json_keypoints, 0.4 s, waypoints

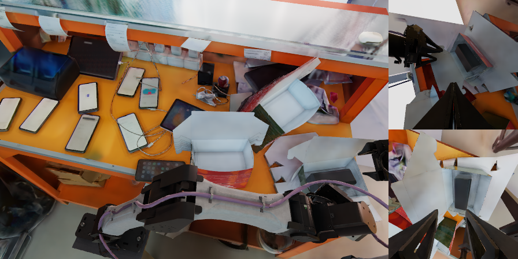R 315 -367 177, 28 22 -93, -89 -30 -34, 49. L 198 -262 194, 71 -48 -51, -43 28 -86, 0. Camera -97 37 812, 54 12 -83, 22 -97 0
{"right": {"points": [281.5, -393.1, 288.9, 346.0, -356.7, 188.4, 284.7, -377.1, 165.1]}, "left": {"points": [112.9, -204.3, 255.4, 193.7, -259.5, 185.3, 202.3, -265.2, 202.5]}}

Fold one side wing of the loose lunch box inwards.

{"right": {"points": [320.0, -436.0, 308.9, 389.9, -361.8, 239.6, 344.9, -370.6, 207.5]}, "left": {"points": [142.0, -251.6, 190.8, 223.1, -303.2, 118.3, 232.0, -309.3, 135.2]}}
